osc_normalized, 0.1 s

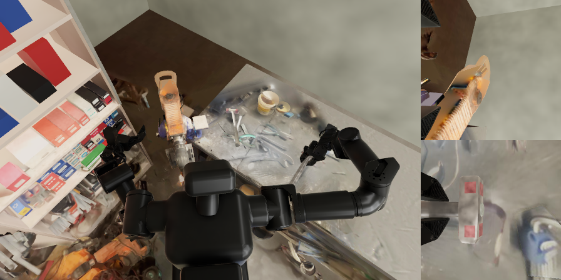R 305 -520 54, 1 4 -100, -62 -78 -4, 24. L 483 334 216, 93 -27 -26, -28 -96 -1, 103. Camera -160 1 1185, 48 -3 -88, -5 -100 0

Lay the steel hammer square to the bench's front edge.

[0.005, 0.003, -0.052, -0.001, -0.004, 0.002, 1.00, 0.000, 0.000, 0.000, 0.000, 0.000, 0.000, -1.00]
